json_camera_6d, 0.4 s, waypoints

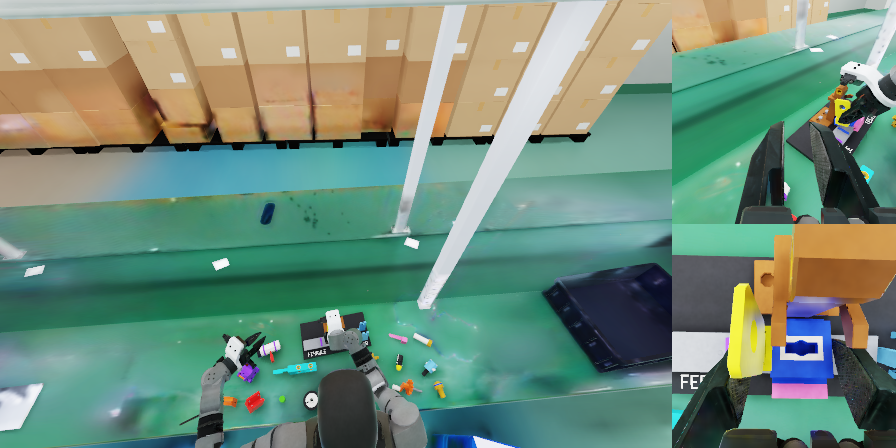R -7 421 1052, -8 25 97, 98 -17 12, 53. L -242 362 879, 58 -43 69, 80 44 -40, 17. Camera 1129, -1 -66 -75
{"right": {"position": [-0.007, 0.421, 1.052], "rotation": [-0.190, -0.955, 0.227, 0.979, -0.166, 0.121], "gripper": 0.053}, "left": {"position": [-0.242, 0.362, 0.879], "rotation": [0.127, -0.788, -0.603, 0.803, 0.439, -0.404], "gripper": 0.017}}

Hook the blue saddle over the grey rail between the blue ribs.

{"right": {"position": [-0.006, 0.425, 1.061], "rotation": [-0.186, -0.951, 0.248, 0.980, -0.162, 0.117], "gripper": 0.012}, "left": {"position": [-0.242, 0.362, 0.879], "rotation": [0.126, -0.787, -0.604, 0.803, 0.438, -0.404], "gripper": 0.017}}
